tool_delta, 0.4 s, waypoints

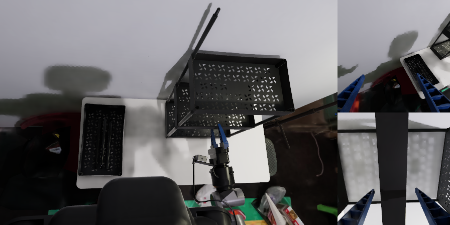R 364 924 198, -13 -3 99, -1 -100 -3, 80. L -422 651 84, 28 56 78, 94 2 -35, 101. Camera 1196, 17 95 27, 98 -18 0

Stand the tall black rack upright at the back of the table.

R495500432501500500501
